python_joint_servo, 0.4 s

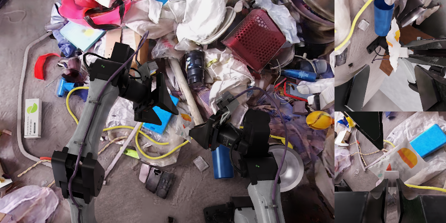R joints -8 50 35 -17 -51 11, 250 -127 189, 63 70 -33, 46 -68 -57, 12. L joints -24 124 119 -81 53 -20, 305 -60 199, -29 -75 -60, 5 -64 77, 74. Camera 60 -18 1040, 29 -5 -96, -18 -98 0
right.servo_j([-0.136, 0.875, 0.612, -0.290, -0.893, 0.196])
right.gripper.move(0.012)
left.servo_j([-0.415, 2.167, 2.069, -1.411, 0.928, -0.353])
left.gripper.move(0.074)

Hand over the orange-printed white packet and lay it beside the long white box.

right.servo_j([-0.139, 0.867, 0.614, -0.301, -0.910, 0.186])
right.gripper.move(0.000)
left.servo_j([-0.417, 2.212, 2.098, -1.414, 0.959, -0.360])
